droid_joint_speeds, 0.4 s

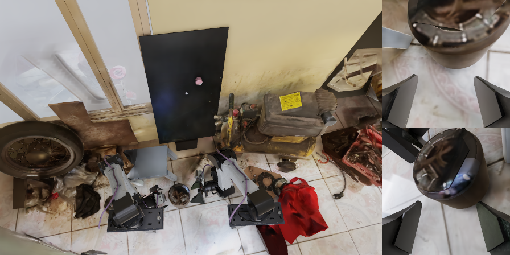R joints 22 208 83 80 -66 -15, 165 2 83, -8 95 -29, 89 -6 -45, 86. L joints 28 207 75 28 62 115, 157 163 52, 31 -83 -46, -95 -28 -14, 86. Camera -112 34 1413, 46 -3 -89, -4 -100 1

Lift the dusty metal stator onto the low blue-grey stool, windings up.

[0.13, -0.01, -0.03, -0.02, 0.25, -0.10, 0.00, -0.16, 0.05, -0.06, 0.36, -0.09, 0.00, 0.00]
